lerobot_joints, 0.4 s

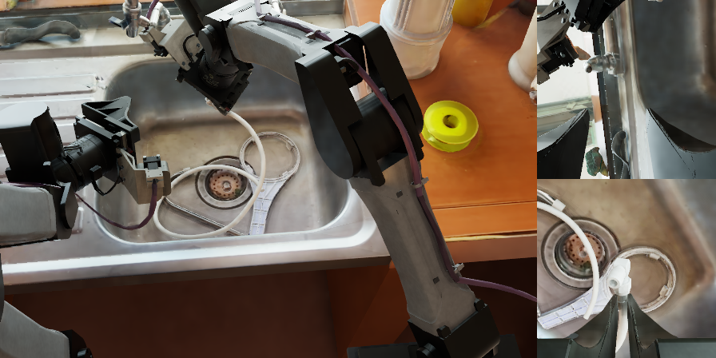R joints 30 139 112 -40 -5 -24, 461 35 -42, 30 27 -91, 81 -58 9, 7. L joints 5 89 24 38 44 99, 381 170 52, 70 -63 -33, -35 9 -93, 44. Camera -117 4 701, 50 -4 -87, -8 -100 0
{"right_j1.pos": 30.1, "right_j2.pos": 139.0, "right_j3.pos": 112.2, "right_j4.pos": -39.8, "right_j5.pos": -4.6, "right_j6.pos": -24.4, "right_grip.pos": 8, "left_j1.pos": 5.0, "left_j2.pos": 89.0, "left_j3.pos": 24.3, "left_j4.pos": 38.1, "left_j5.pos": 43.6, "left_j6.pos": 99.3, "left_grip.pos": 51}

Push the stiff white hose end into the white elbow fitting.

{"right_j1.pos": 33.3, "right_j2.pos": 144.4, "right_j3.pos": 108.5, "right_j4.pos": -27.1, "right_j5.pos": 8.0, "right_j6.pos": -40.6, "right_grip.pos": 0, "left_j1.pos": 6.2, "left_j2.pos": 88.3, "left_j3.pos": 23.9, "left_j4.pos": 37.2, "left_j5.pos": 41.9, "left_j6.pos": 98.4, "left_grip.pos": 51}
